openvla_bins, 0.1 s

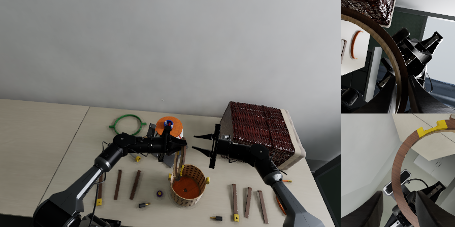R 101 112 702, -93 -13 34, -18 98 -9, 35. L 43 114 672, 96 3 28, 19 -80 -57, 13. Camera 962, 3 -66 -75

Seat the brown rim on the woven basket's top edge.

123 127 130 130 128 127 87 128 128 128 128 128 128 0
